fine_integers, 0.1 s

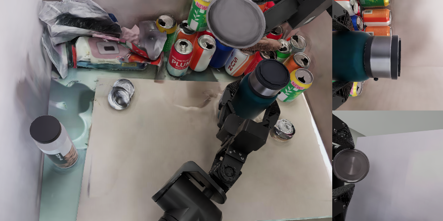R 378 72 481, -46 88 6, 10 12 -99, 71. L 466 -120 171, 85 -52 -1, -52 -85 0, 80. Camera 154 203 706, 42 -15 -89, -7 -99 14
37767,7201,48073,-14418,-4689,2693,7135,46593,-11978,17141,19222,-5379,19038,7974

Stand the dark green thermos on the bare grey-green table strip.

37784,7186,48049,-14404,-4670,2707,5418,46680,-11928,17899,19041,-5256,19181,3908
